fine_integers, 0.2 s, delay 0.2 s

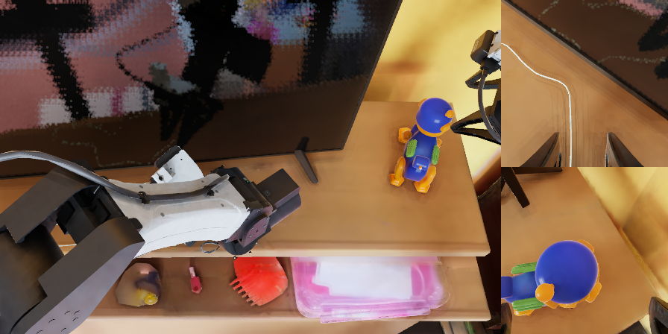R 437 -360 149, 30 57 -77, 90 -44 2, 91. L 344 87 27, 60 53 -60, 71 -70 9, 31. Camera 8 3 721, 48 -4 -87, -2 -100 4
43712,-36024,14886,-22626,-14131,-8352,9118,34363,8713,2661,-23633,-10583,-12379,3064

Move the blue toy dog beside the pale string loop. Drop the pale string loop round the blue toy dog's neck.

44142,-32642,10494,-22366,-14129,-7911,7760,34783,10438,1471,-23492,-10119,-12110,2977
